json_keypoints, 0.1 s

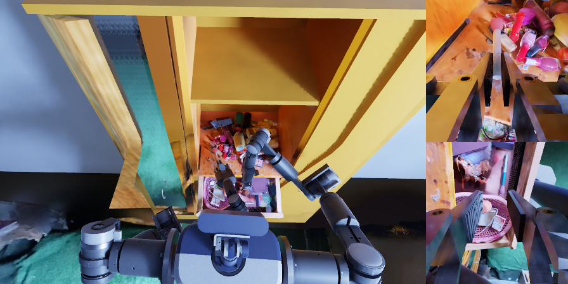R 423 -91 82, 1 -1 -100, -99 -17 -1, 29. L 545 41 55, 81 22 -54, 31 -95 8, 9. Camera -128 37 1254, 56 3 -83, 7 -100 1
{"right": {"points": [420.9, -90.5, 202.2, 446.6, -87.1, 82.6, 398.6, -95.4, 81.9]}, "left": {"points": [447.6, 14.8, 119.3, 549.7, 27.2, 55.9, 540.9, 54.5, 53.6]}}

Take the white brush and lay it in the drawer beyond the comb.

{"right": {"points": [421.0, -90.5, 202.2, 447.4, -87.0, 82.6, 397.9, -95.5, 81.9]}, "left": {"points": [408.5, 10.1, 103.4, 520.0, 19.1, 58.7, 517.9, 39.9, 62.7]}}
